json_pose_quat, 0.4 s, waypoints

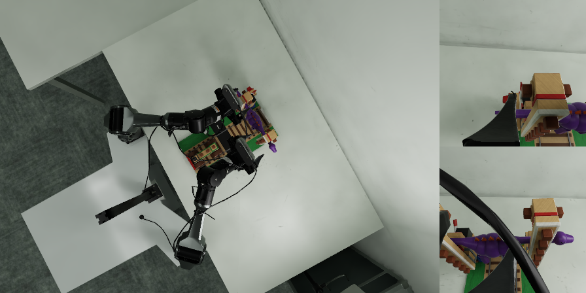R 426 -28 321, 85 6 -53, 7 -100 -1, 80. L 467 144 310, 82 5 -57, 6 -100 0, 77. Camera 294 -5 1331, 2 4 -100, 88 -47 0
{"right": {"position": [0.426, -0.028, 0.321], "rotation": [0.022, -0.874, -0.026, -0.484], "gripper": 0.080}, "left": {"position": [0.467, 0.144, 0.310], "rotation": [0.014, -0.886, -0.026, -0.462], "gripper": 0.077}}

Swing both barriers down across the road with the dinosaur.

{"right": {"position": [0.458, -0.026, 0.317], "rotation": [0.019, -0.865, -0.031, -0.500]}, "left": {"gripper": 0.078}}
